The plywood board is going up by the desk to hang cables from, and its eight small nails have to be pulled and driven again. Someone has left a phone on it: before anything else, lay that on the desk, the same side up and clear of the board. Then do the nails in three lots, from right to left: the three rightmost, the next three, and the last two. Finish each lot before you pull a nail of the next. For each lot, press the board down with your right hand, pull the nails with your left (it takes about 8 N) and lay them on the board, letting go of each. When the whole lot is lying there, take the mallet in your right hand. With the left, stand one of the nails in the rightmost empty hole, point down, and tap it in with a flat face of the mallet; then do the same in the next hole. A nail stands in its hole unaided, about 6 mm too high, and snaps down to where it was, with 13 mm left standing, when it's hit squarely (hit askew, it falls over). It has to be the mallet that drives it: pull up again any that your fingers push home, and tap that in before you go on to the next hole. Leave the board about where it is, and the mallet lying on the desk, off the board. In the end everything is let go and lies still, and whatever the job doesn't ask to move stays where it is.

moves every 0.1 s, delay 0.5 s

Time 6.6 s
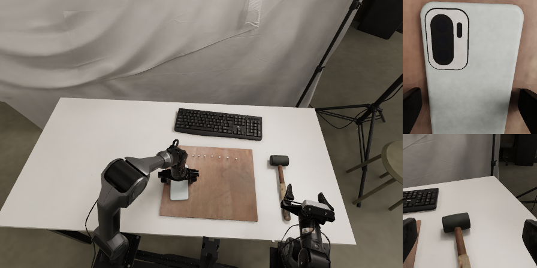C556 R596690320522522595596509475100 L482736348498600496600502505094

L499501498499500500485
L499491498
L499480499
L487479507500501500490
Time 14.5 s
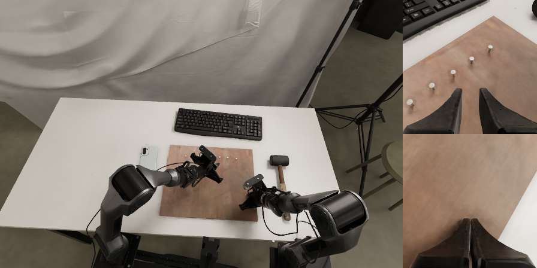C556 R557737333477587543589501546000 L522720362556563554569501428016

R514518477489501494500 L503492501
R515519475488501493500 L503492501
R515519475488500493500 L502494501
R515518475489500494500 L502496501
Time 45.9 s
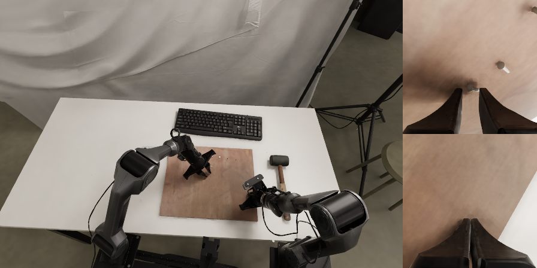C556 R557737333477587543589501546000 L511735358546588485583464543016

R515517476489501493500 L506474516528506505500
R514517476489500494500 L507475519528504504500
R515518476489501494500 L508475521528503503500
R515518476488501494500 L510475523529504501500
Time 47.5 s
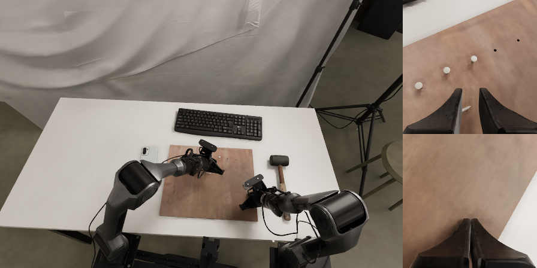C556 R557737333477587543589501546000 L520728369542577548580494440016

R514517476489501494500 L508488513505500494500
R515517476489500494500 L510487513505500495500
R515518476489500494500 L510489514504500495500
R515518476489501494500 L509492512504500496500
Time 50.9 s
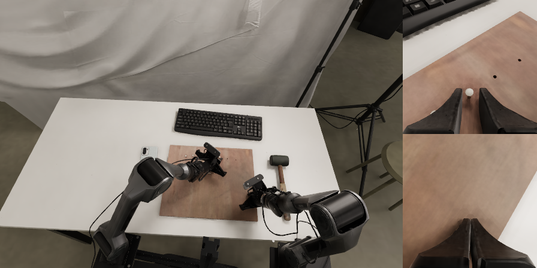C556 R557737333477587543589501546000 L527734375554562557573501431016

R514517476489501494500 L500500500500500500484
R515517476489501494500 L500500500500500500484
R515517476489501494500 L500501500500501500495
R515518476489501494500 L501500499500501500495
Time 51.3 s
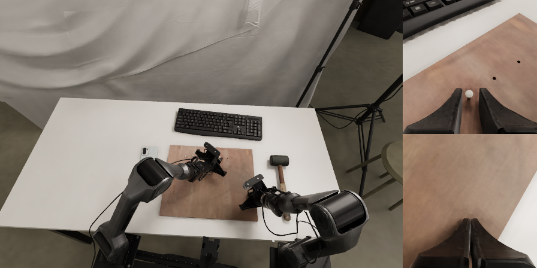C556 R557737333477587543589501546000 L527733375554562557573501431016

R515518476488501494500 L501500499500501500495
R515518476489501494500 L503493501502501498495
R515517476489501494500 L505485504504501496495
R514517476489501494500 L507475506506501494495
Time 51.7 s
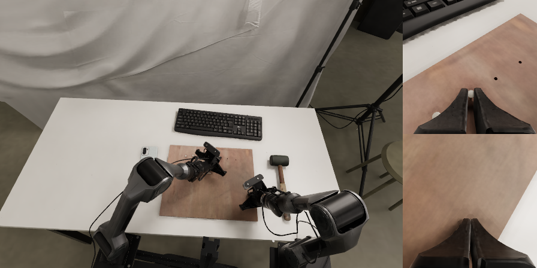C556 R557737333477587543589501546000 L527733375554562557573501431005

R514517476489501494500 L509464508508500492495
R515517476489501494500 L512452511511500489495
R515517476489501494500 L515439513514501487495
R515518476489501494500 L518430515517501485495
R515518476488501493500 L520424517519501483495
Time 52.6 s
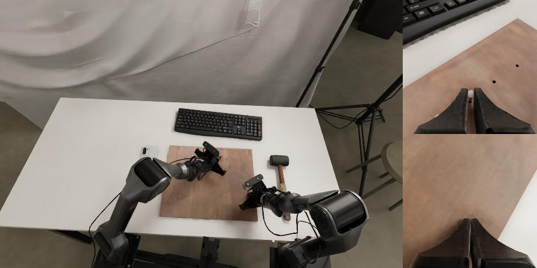C556 R557737333477587543589501546000 L529722377559553561572500431005

R515518476488501494500 L501498502
R515518476489501494500 L501498502
R515517476489501493500 L501498502
R515517476489501494500 L500498501
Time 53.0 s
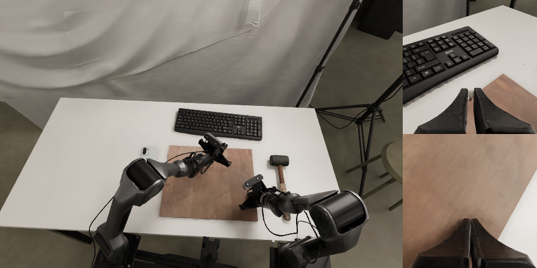C556 R557737333477587543589501546000 L531712378563542565572499430005

R515517476489500494500
R515518476489501494500
R515518476489501494500
R515517476489501494500
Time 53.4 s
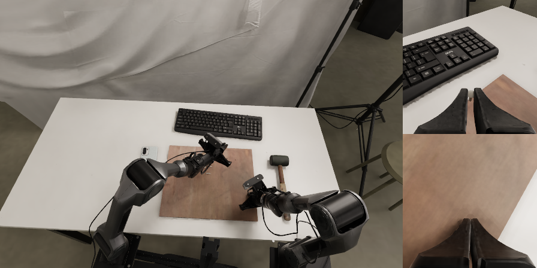C556 R557737333477587543589501546000 L532711379563542565572499430005

R510510486494500496500 L495497494493496503495
R504503496498500498500 L490493488487493506495
R499496505502501501500 L486495478481493507495
R495489513505501504500 L485498471477495506495
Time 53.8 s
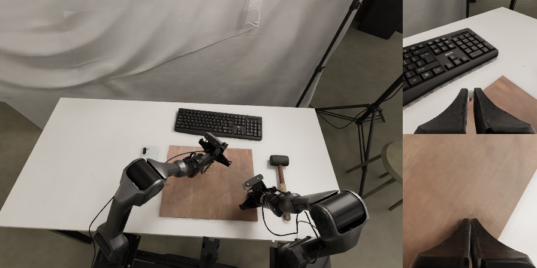C556 R557737333477587543589501546000 L532711379564541565572499430005

R496491512504501503500 L490503476482498504495
R491481520509501505500 L489508475483498504495
R486472529513500507500 L487510474483497504495
R484468531515500508500 L486510473483498505495
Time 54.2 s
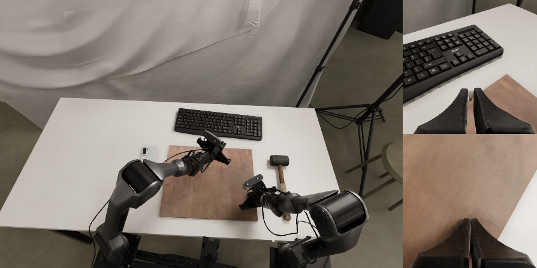C556 R557737333477587543589501546000 L528708378557550565577496436005

R497476526506505503532 L483514468480497506495
R511485519497509498532 L480517464477496506495
R525491515490514495521 L478521462474496506495
R533494512487518494500 L478522463472497505495
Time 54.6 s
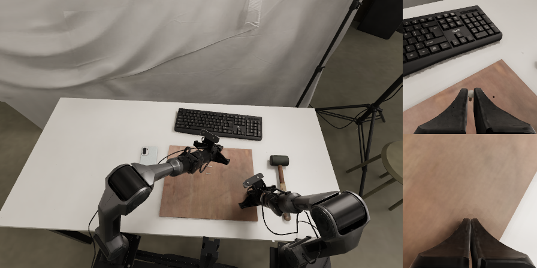C556 R556734337474584548589501546000 L525707372553562558579489440005

R536494512488519493500 L480524467472498503495
R538494512489520492500 L482525469472498502495
R539494513491518489500 L486525472473499501495
R539494513492517486500 L488526475473499500495
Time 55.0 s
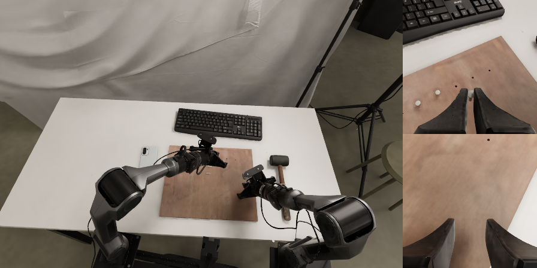C556 R557729344477583551592500540032 L520709364547575546582481446005

R538496512494516483500 L492529478473499499495
R537497511495516482500 L494530480473499498495
R534497510497514480500 L497531483473499497495
R531496509498512479500 L498531485473499496495
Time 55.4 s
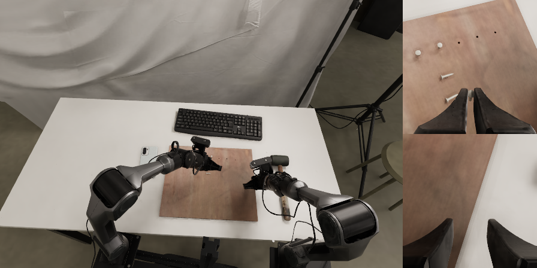C556 R568727346494590543598497520032 L513715357544586525585469457005

R527496508500510478500 L499521488469479497495
R525495508502508477500 L500512489466460499495
R522495507504506476500 L501505490463445502495
R519494507505504476500 L501503492461440503495
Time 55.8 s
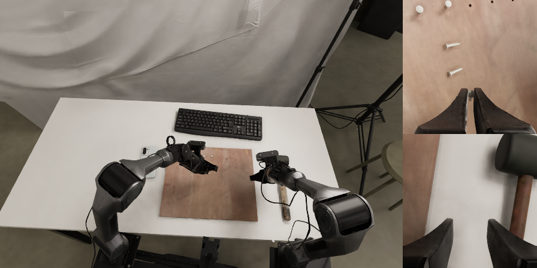C556 R580725349517592535598480504032 L510724354544590503586458470005

R513495506504503483500 L501504492461438503495
R509495505503502491500 L500504491461438503495
R505496504502501496500 L500505491461438503495
R504496503502501497500 L500505491461438503495
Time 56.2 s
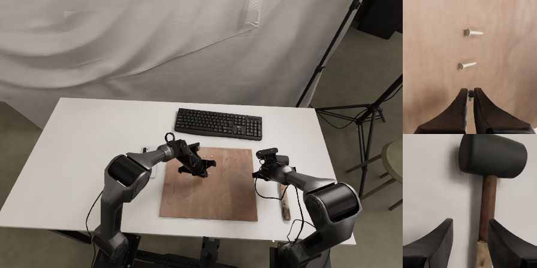C556 R587724351541585533591458497032 L509729353547588492588455516005

R504496502501501497500 L502510491472459502495
R504497502501501497500 L503514491483479502495
R503498501 L503516491492494501495
R502498501 L504515492495499501495
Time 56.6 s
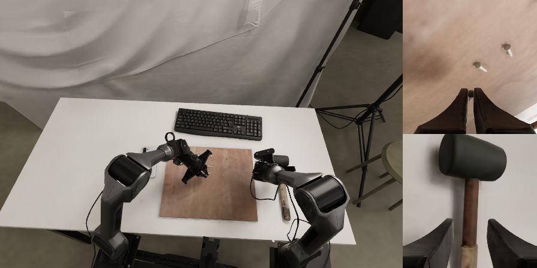C556 R588724351551579534585447495032 L507730353548587493552478583005

L504514493496500500495
L504515492496501500495
L505514492497501500495
L504513491497502500495
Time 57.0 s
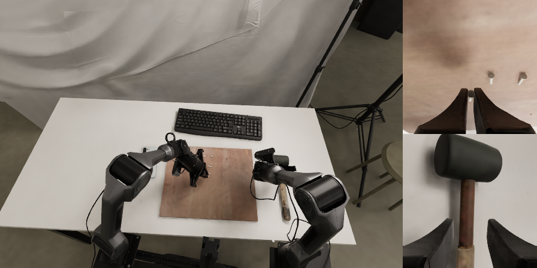C556 R590723352553577534583445494032 L507732351549587492518499598005

L503510491497502501495
L502508491497502501495
L502507491497502501495
L501506491497502501495
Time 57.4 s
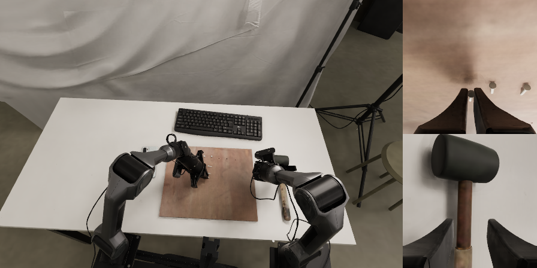C556 R590723352554577535583445494032 L507735351549587492516500599005

L501506491497502501495
L501506492497502501495
L501505493
L500503494
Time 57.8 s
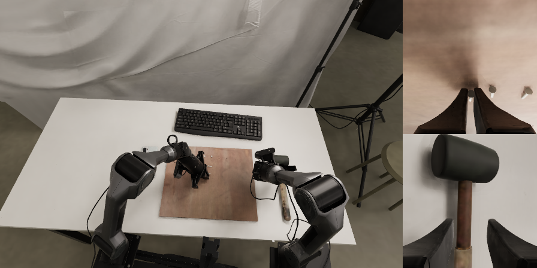C556 R590723352554577535583445494032 L508736351549587492517500599005

L500502495
L500502495
L500502495
L500502496
L499502497
L499502497
L499502498
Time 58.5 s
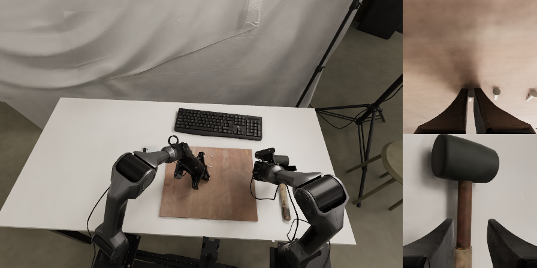C556 R590723352554577535583445494032 L508737351549587491517500598005

L499502498
L499502498
L499502498
L499502498
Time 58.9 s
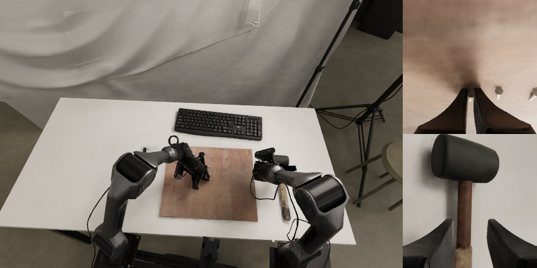C556 R590723352554577535583445494032 L508737350549587490518501598005

L499502498
L499502498
L499501499
L499501499
L499501499
hold
L500501499500500500514
L500501499500500500511
L500501500500499500507
L499501503
L499501503
L499501503
R504510505500501500500 L500499503
R508517509 L500497503
R509520511500502501500 L500496503
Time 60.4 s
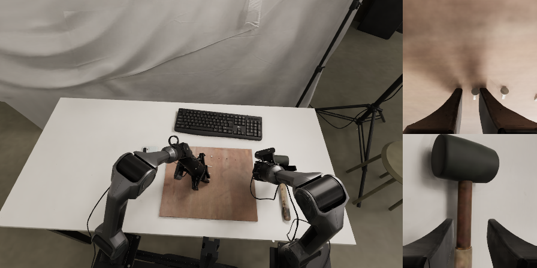C556 R590723352554577535583445494032 L508737349548587488519503598016

R508519511 L500495503
R506516509 L500493503
R505514507 L500492503
R504512505 L500491503
R504511504 L500490503
R503510503 L500490504
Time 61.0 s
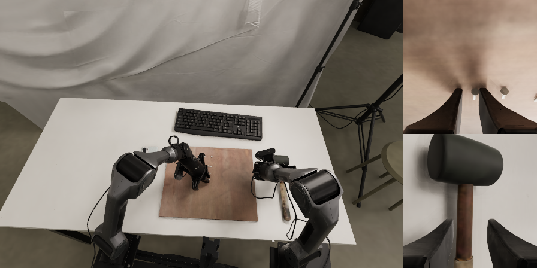C556 R593727354555576534582444493032 L508737349548587489518503598016

R503510503 L497490505
R503509502 L495490506
R502508501 L495490507
R501506501 L496490506
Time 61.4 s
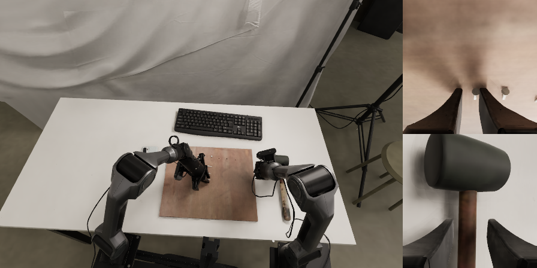C556 R594731356555576534582444493032 L508737349548587489517504598016

R501504500 L497490506
R501504500 L497490506503500498500
R500503500 L497490507503500498500
R500503500 L498490507503500498500
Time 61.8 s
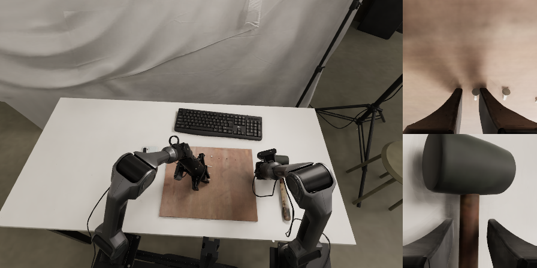C556 R595733357555576534583444493032 L508737348548587488517504598016

R500503500 L501491506
L502493504
L502495503
L502497502
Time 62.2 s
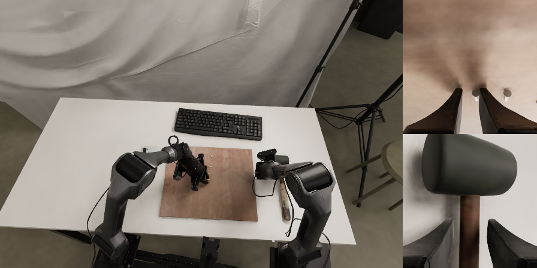C556 R595733357554577534583444493032 L506737349547587488518504598016

L502498502
L502499502
L502499502
L502499502
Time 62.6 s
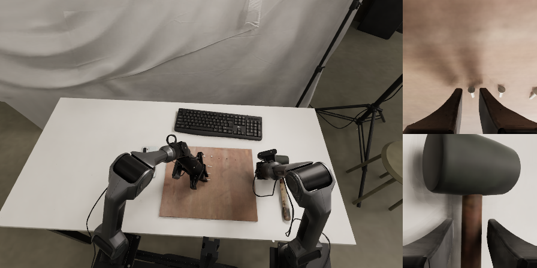C556 R595734357554577534583445493032 L506735349548587489518502598016

L501499502
L501499501
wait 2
R500500500500500500468
R500500500500500500468
R499500500500500500482
R498500500500500500482
R498500500500500500482
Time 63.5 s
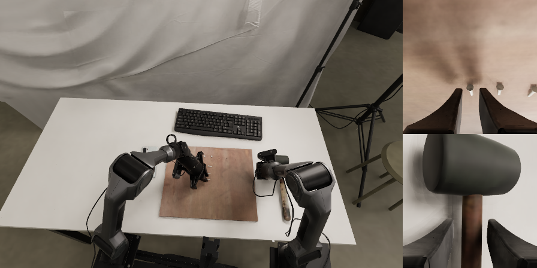C556 R595734357554577534583445493032 L507735350549587489518502598016

R498492500 L501498501500496500500
R499484500 L502496500500492500500
R499476500 L502498500500490501500
R500471500 L501501498500490501500
R501469502 L500505496499492501500
R503471502 L500505496499494501500
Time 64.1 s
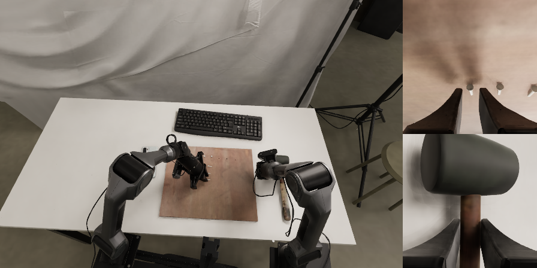C556 R596734357554577533583445492019 L507734350549587490518502598016

R504474501 L500505496499495501500
R504478501 L500504496499496501500
R504483501 L501507496499497501500
R503486501 L503509496
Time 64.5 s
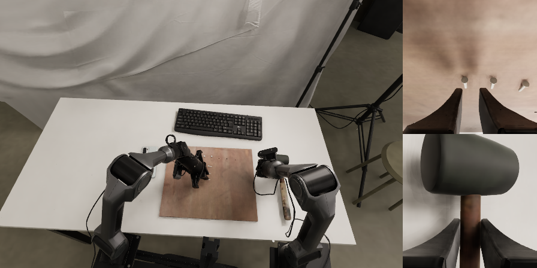C556 R595729356552579532584447494019 L507733351550587495508501600016

R503488501 L502509496
R503488501 L502512495
R503488501 L502514495
R503488502 L502514495
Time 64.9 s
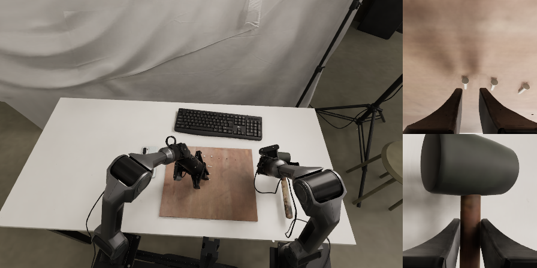C556 R595726356553579532584446494019 L508733350550587497505501600016

R503490501 L501512495
R501494501 L500510496
R500497500 L499509496
L499508496
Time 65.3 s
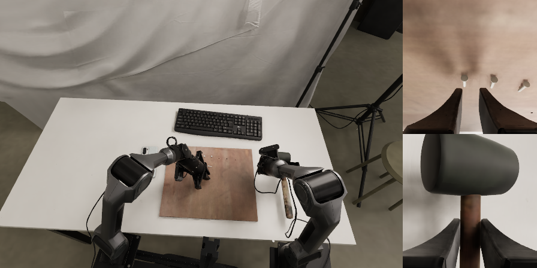C556 R595724356553578532584446493019 L509734350551586498503501600016

L499507497
L498505497
L498503498
L499502498
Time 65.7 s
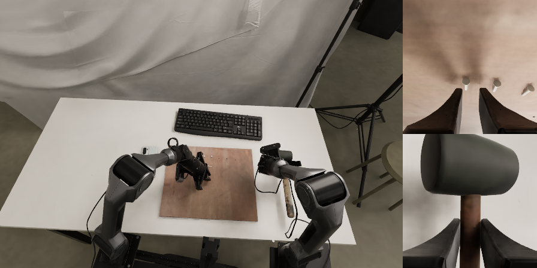C556 R596722356555577533583445492019 L509735350550586498503501600016

hold
hold
hold
hold
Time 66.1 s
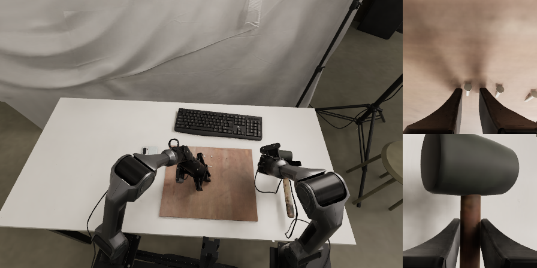C556 R596722356554577533583445492019 L509737349549587497503502600016

R498498501504500507490 L499500500
R496495501508500513490 L498500500
R493494501511499519490 L498500499500500501484
R492495499512500521490 L499500499500500501484
R490496499512500521490 L499489499500500500495
R488495500512500521490 L499479499500500500495
R486494502512499522490 L499480499512521501495
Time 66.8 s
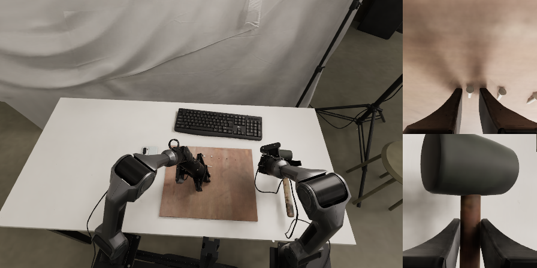C556 R595721357550578537586449490019 L509737349549587497503502600016

R484493502512498522490 L501485499523542500495
R481493503511498523490 L501490500531558500495
R479493502511498524490 L502491501534564500495
R477492503510497524490 L502491500535565500495
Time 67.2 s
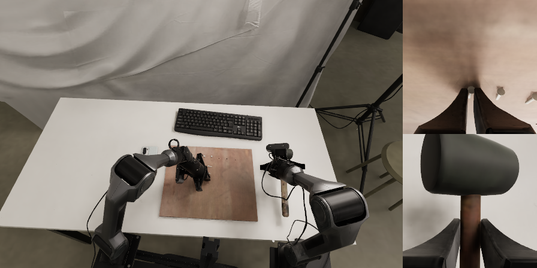C556 R593718357534581548594471483019 L509736349549587498502501600005

R476492502510498526490 L502492501536565500495
R475491503509497526490 L503492502536565500495
R474490503509497526490 L502491502536565499495
R473490503508497527490 L503486503531548503495
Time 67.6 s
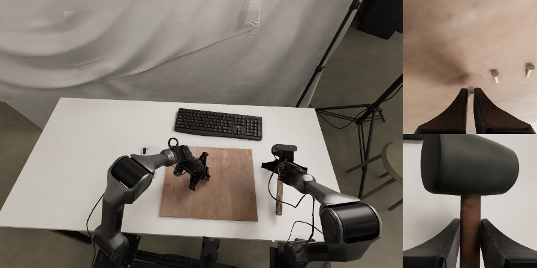C556 R590716357517580558598494480019 L509734350548588496551476583005

R472490502506496528490 L504480504527531507495
R472491501505495528490 L507477508524516508495
R472492501504496528490 L509477513525511508495
R473494500502496528490 L512479518525509506495
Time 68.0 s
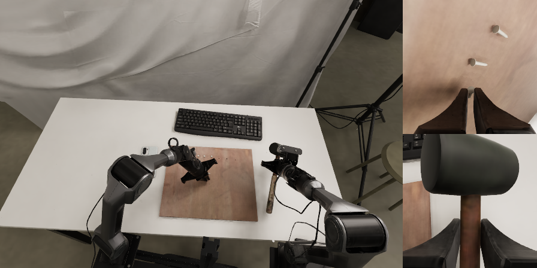C556 R584715358499575567596519480019 L511732351546589495588455516005

R474497499500496528490 L516479521525509505495
R476498499499497529490 L521479525526509503495
R477498498498497530490 L526478529526510501495
R479498498498497530490 L531479533526510498495
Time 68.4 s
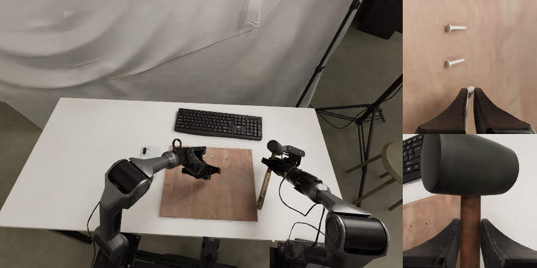C556 R578712359479566572588545484019 L514728351539592506590463477005

R480497498497498530490 L534482536525511497495
R482497498496498529490 L536488536524512496495
R484497498496499528490 L537490536523513495495
R487495499498499522490 L529490527516509495495
